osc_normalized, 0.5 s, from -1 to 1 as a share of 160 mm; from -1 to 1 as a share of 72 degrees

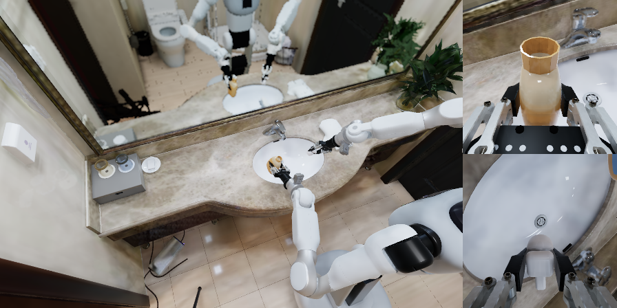R 596 43 98, 36 35 -87, 44 75 49, 36. L 605 281 94, 95 0 -32, -8 -97 -24, 47. Camera 23 748 1217, 53 -19 -83, -33 -94 1

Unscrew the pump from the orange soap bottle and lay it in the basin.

[0.143, 0.021, -0.437, 0.028, 0.045, -0.164, 1.00, 0.041, 0.447, 0.006, -0.085, 0.034, 0.078, 0.93]
